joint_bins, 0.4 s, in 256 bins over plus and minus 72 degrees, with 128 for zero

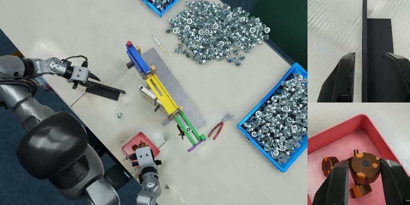R joints 17 -64 1 -47 31 30 30, 161 -122 64, 35 62 -70, 86 -51 -1, 24. L joints -45 107 -89 -13 -60 -31 -27, 199 188 67, 40 -68 -61, -87 -50 -1, 23. Camera 201 -133 1013, 11 12 -99, 72 -69 0

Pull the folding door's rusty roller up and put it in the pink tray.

125 131 137 134 121 123 128 0 128 128 128 128 128 128 128 74
